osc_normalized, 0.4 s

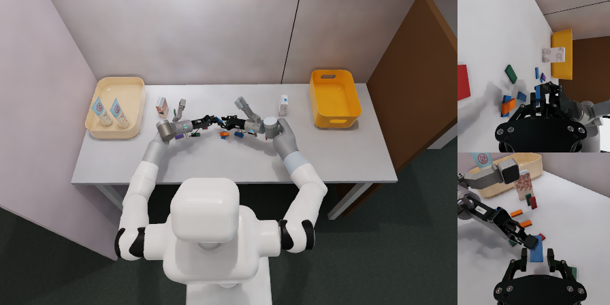R 614 -35 90, 44 83 -34, 83 -52 -19, 32. L 621 0 90, 44 -83 -33, -2 -38 93, 6. Camera -193 -46 1184, 50 -1 -87, -3 -100 -1

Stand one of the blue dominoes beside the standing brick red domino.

[-0.065, -0.245, 0.002, -0.016, -0.007, -0.035, -0.01, 0.098, 0.202, -0.034, 0.166, -0.074, 0.047, 1.00]
